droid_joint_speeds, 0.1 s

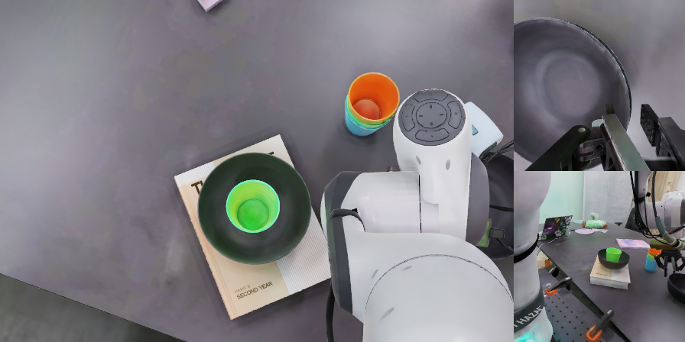R joints -2 30 -7 -119 -25 149 8, 581 -132 81, 2 -27 -96, -7 96 -27, 31. Camera 335 88 1061, 21 5 -98, 25 -97 0

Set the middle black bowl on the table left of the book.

[0.00, 0.00, 0.00, 0.00, 0.00, 0.00, 0.00, 0.65]
